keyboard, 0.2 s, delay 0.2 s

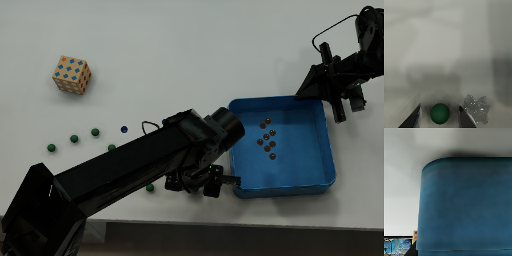R 199 817 429, -66 75 -4, 6 -1 -100, 3. L -14 857 252, -2 100 -1, 98 1 -18, 32. Camera 872, -2 91 40, 100 2 0

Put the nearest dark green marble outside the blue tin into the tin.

R> x3 L> x32
